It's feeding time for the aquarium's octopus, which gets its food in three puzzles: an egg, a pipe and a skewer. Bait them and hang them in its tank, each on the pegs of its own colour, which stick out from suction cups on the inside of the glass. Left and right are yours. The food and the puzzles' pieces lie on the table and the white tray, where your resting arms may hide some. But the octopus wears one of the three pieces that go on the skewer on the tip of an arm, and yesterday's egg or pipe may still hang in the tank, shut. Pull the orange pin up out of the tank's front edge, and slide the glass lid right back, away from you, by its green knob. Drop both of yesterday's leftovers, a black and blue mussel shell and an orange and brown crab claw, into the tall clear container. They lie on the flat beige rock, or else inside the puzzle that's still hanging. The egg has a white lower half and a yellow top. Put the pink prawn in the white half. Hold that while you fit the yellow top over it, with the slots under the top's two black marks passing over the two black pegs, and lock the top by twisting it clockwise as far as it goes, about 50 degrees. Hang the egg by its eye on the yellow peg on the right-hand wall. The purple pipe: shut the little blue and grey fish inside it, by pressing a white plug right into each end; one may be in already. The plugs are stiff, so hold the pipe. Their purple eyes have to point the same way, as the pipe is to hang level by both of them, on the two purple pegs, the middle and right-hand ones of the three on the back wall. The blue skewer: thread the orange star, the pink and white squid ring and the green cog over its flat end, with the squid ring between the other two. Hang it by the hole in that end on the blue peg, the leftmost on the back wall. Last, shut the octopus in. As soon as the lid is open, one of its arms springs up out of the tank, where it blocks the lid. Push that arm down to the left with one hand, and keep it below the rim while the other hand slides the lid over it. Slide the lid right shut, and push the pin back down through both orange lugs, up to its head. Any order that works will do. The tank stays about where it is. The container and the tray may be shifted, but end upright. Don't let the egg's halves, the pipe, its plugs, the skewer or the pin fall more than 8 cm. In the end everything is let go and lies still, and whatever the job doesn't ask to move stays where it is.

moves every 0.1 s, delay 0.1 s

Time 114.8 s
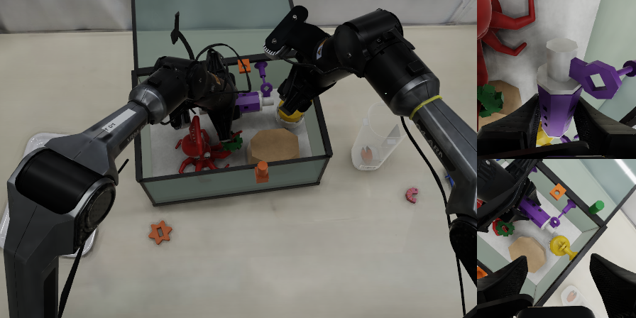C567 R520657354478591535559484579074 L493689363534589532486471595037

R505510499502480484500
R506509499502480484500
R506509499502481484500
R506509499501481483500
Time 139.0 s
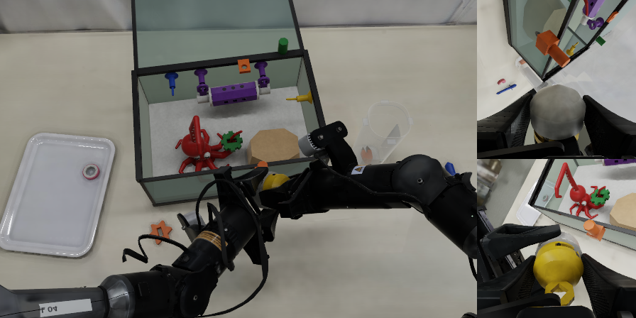C567 R509660306427566519564555554051 L507663310554540574466430563058

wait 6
R500500500505495498490
R500500501511490495490
R499500500516486494490
R499499500518485493490
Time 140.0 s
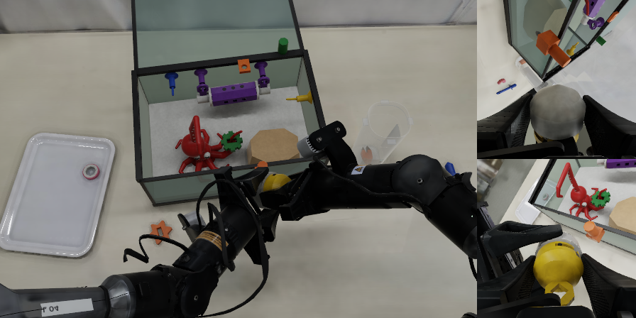C567 R509661306427566519562551560051 L508664310554540574465431563058

R499499500519484492490
R499499500519484492490
R499499500520484492490
R499499499520483492490
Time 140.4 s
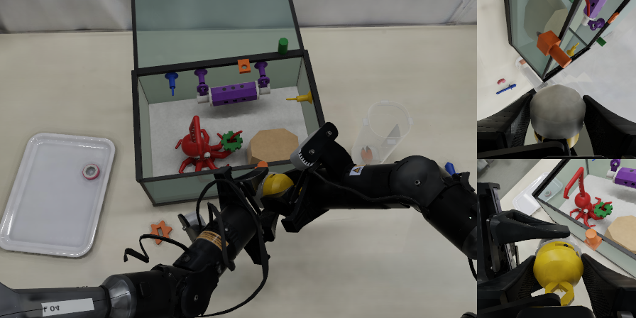C567 R509661306429567520554534577051 L507664310554540574465431563058

R499499498520483492490
R499499498521482492490
R499499498521482492490
R499500497521482491490
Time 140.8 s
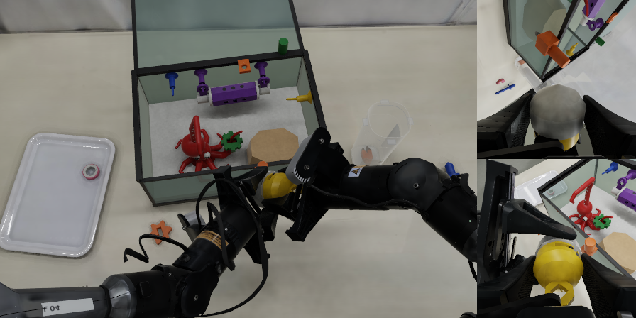C567 R509661307430567522543515589051 L507663310553540574464431563058

R499500497521482491490
R499500497521482491490
R499500496516486493490
R500501496510491495490
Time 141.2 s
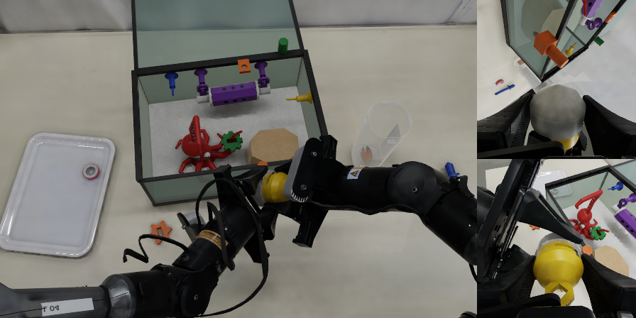C567 R509660307431568524528494596051 L507663310553540575466429562058

R499500497504496498490
R499500497504496498490
R502497496504496498490
R506494494504496498490
R510490492503496499490
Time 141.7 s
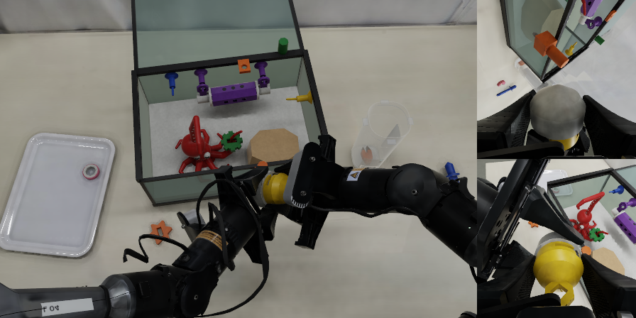C567 R509660306431568525526491596051 L508663310554540574467429562058

R514487493504496499490
R520483491504496498490 L498504501
R525480489504496498490 L495506503
R519484492504496498490 L492509504498497502490
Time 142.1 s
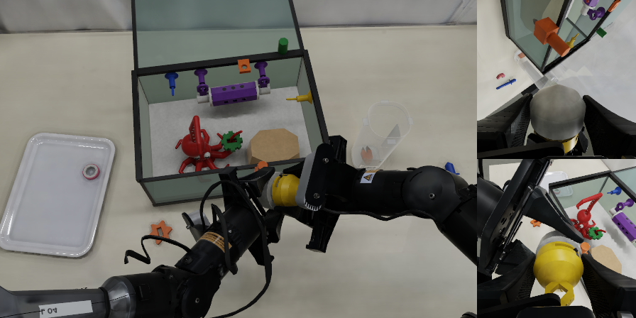C567 R513657304431568525524489596051 L509662309556539573466430563058

R510492497 L496503503
R504498501 L500497503
R503499502 L501495502
R502499502 L501495502
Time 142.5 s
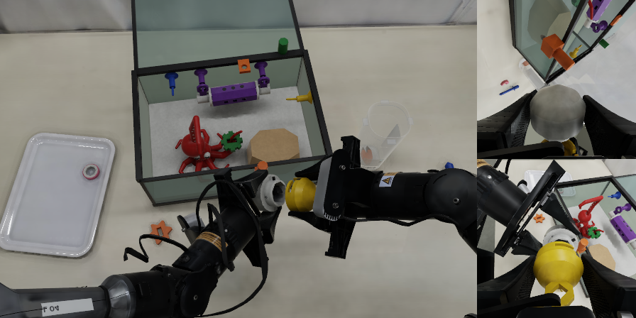C567 R516654302430568524520486597051 L507665309554542573466432565058

R502499503 L501495502
R502499502 L501496502
R501499502 L501497501
L501498501
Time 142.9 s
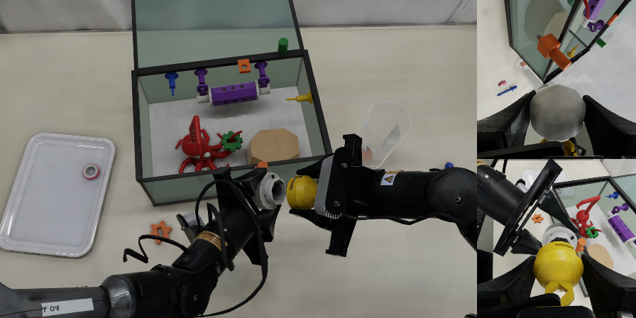C567 R517653303431568525521486597051 L507664310553541574466430563058

L501498500
L501498500
hold
hold
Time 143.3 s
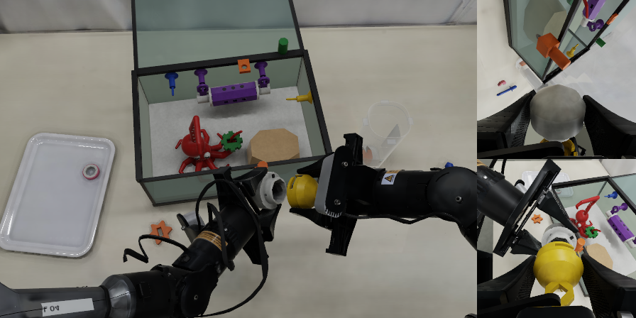C567 R517653303431568525521486597051 L507664310553541574466430563058

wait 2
R503511500497500495490 L485498501500498500490
R507522500495501490490 L470496502500495500490
R509530499493501487490 L459495502500493501490
R510537498492500484490 L469498502500494501490
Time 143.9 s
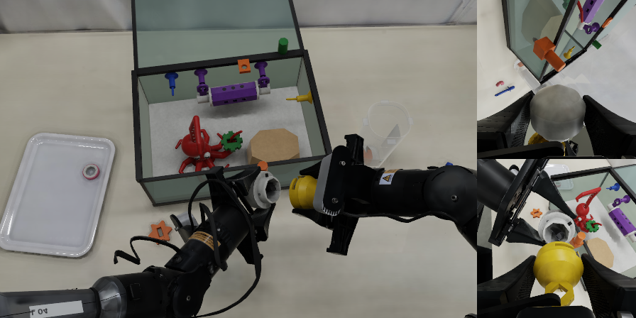C567 R519658303437574523522489597051 L501662310551541576463430562058

R512542498491500482490 L482500501500497501490
R509532498493500486490 L492501499
R510533499494500485490 L495501499
R511537499493499484490 L496501499
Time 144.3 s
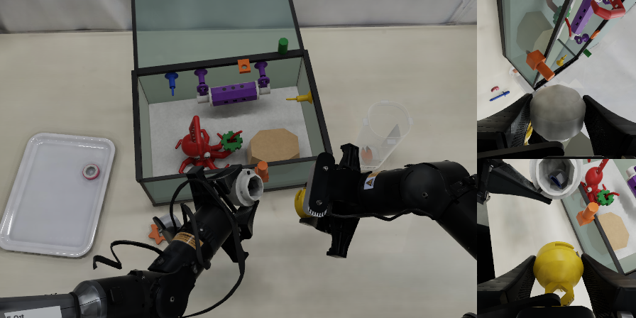C567 R522668303449585517520493598051 L498662310548541578462430560058

R508530500495499487490 L496501499
R510532500495499486490 L497501499
R510536500495499484490 L498501499
R508529501497499487490
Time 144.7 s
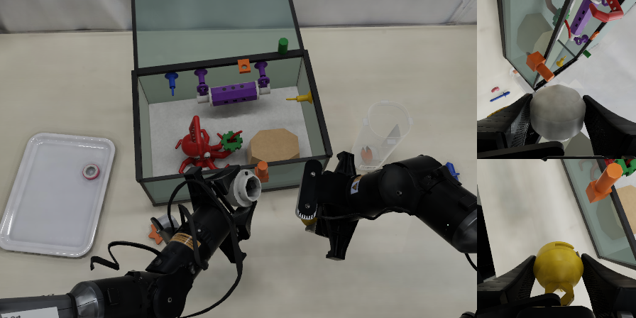C567 R526678302464593510519497598051 L497662310548541578462430560058

R510531501497499485490
R511535501496498484490
R508528501497499487490
R509530501498498486490
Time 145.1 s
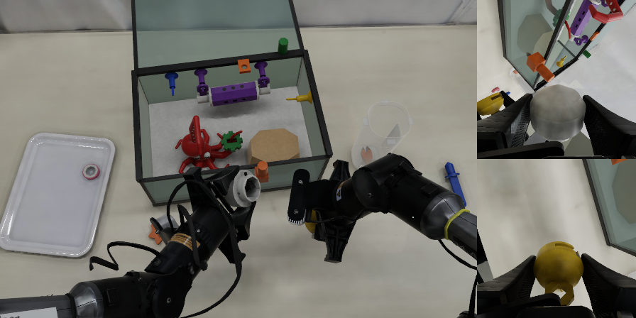C567 R530689302482598504517500599051 L496662310548541578462430560058

R510534501498497484490
R507528501499497487490
R507528502499496488490
R506527502499496489490
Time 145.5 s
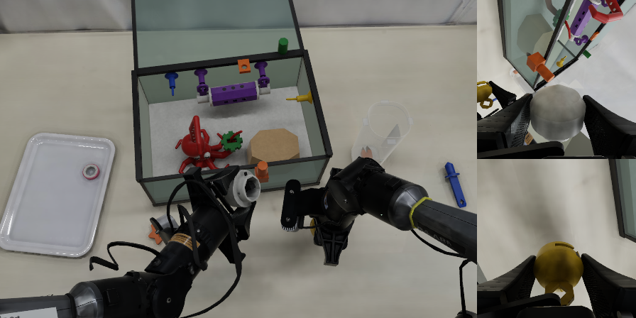C567 R534699302498600500515500599051 L496662310548541578462430560058

R506528502499496489490
R503525501500497493490
R500521501501498497490
R498517501
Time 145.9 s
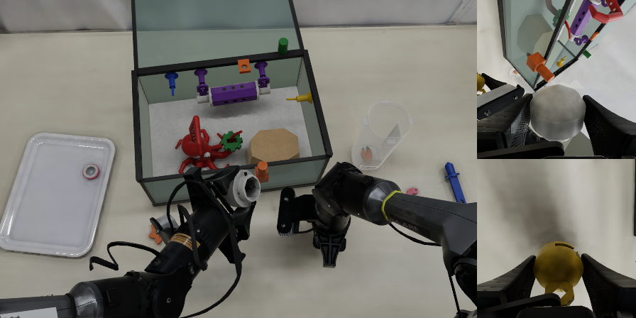C567 R536707302509600498513500599051 L496662310548541578462430560058

R498516499
R500515497
R501513495
R501512495
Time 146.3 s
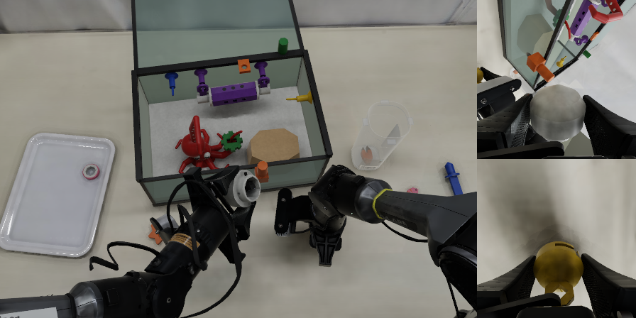C567 R536710303509600500513499599051 L496662310548541578462430560058

R501512495
R501512496
R501510495
R501507495
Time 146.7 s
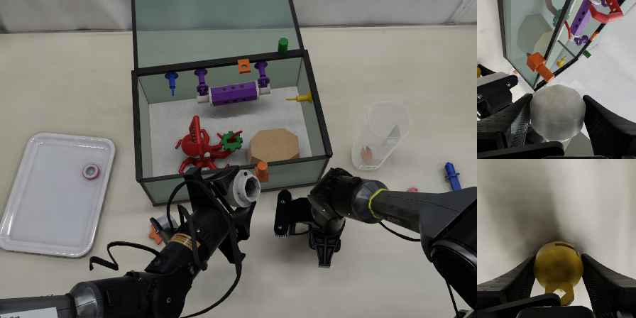C567 R536713303509600500513499599051 L496662310548541578462430560058

R501505495
R501505495
R501505495499498499518
R501505495499498499518
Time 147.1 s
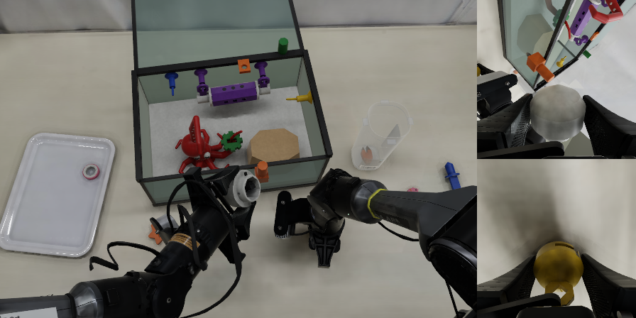C567 R536713303509600500513499599052 L496662310548541578462430560058

R501503496499498499515
R500502498
R500502498
R500502497
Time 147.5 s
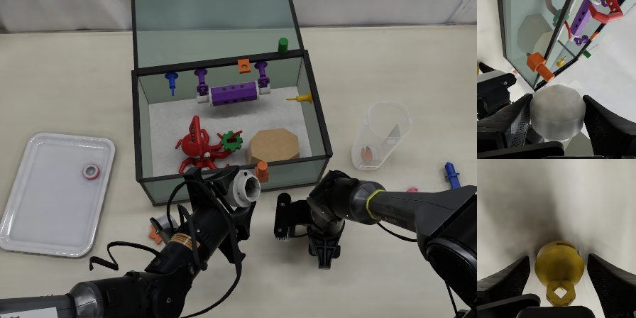C567 R536714303510600500512499599068 L496662310548541578462430560058

R500502498
R500502498
R500502498
R500502497
R501502497
R500502498
R500502498
R501502497
R501502497
R500502498
R500502498
R500490498
R499478497
R497468498
R496461500
R508472497499505501491 L513498508501500501490
R521483492498509502490 L526496516502501503490
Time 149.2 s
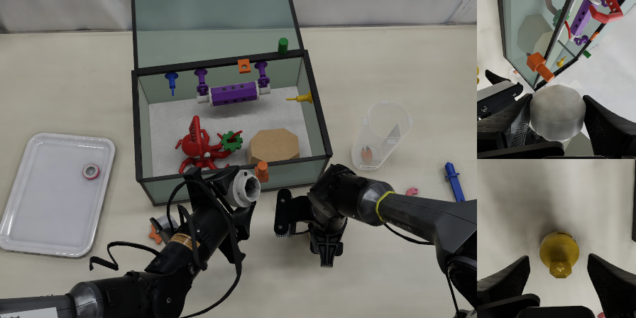C567 R536706302510599500512499599066 L497662310548541578462430560058

R529492490498511502495 L533495520502501504490
R535496489498513501489 L537496521502502505490
R537496491499515501489 L538497522502502505490
R535496494500515502494 L536498522502501504490
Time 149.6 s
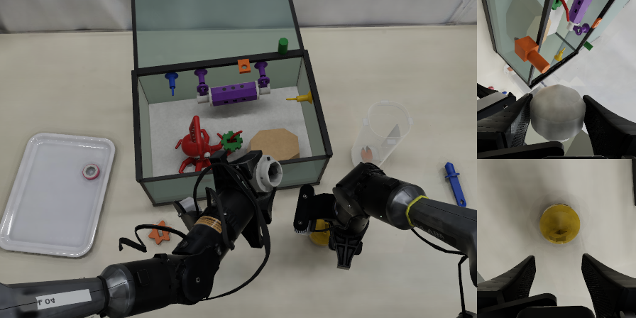C567 R545703300510599497524500597052 L506660316548540578465427559058

R533495496501516503493 L536498522502502504490
R532495497502516503493 L537498523502502503490
R528495499503515503500 L536499522502502503490
R526495500504515502500 L536499522503502503490
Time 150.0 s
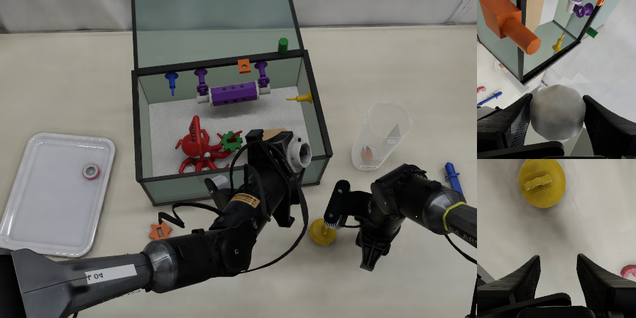C567 R557702299508600496541501591043 L518659324548540578468425558058

R525495500504516502500 L537498522503503503490
R524495501503516502500 L536498522502503502490
R523495501503516502500 L536498522503503502490
R522495501503517502500 L537498523503503502490
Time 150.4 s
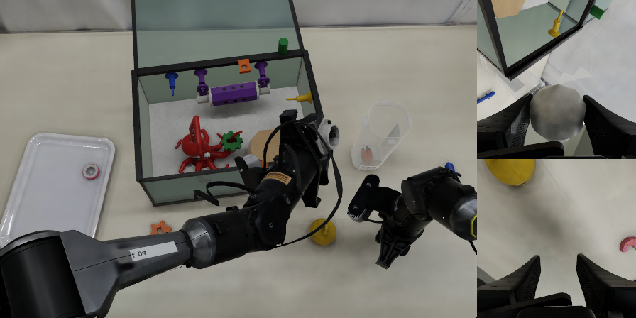C567 R566701299507600497556499583042 L530658332549538578472422556058

R520496501503516502500 L536499522503503502490
R520496501503516502500 L537499522504504501490
R520496501503517502500 L538500522505505501490
R519496501503516501500 L536500522505505501490
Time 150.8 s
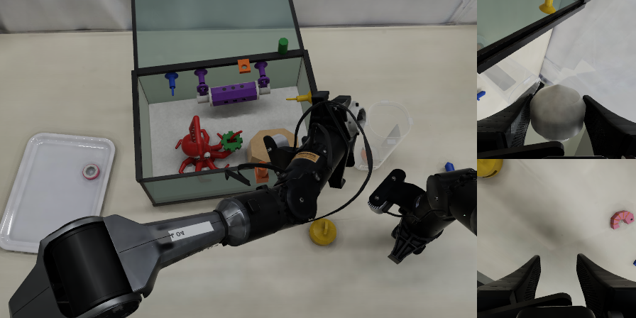C567 R574701299505600498570498572042 L541658340551536578474420554058

R519496502504517501500 L536502522506505502490
R520496502504518501500 L537504522507506503490
R519496502504517502500 L534505520506505503490
R522496502504519502500 L522504512504504502490
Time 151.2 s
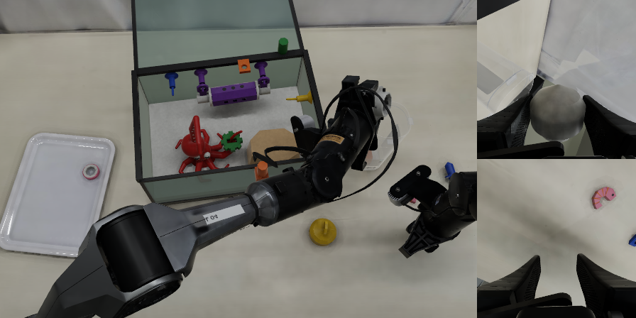C567 R580700299505600499581497558042 L553659347555531578479415549058

R525495502504522502500 L511502505502502501490
R528494503505523501500 L505499502
R528493505506523501500 L504497501
R521493507506517501500 L503497501
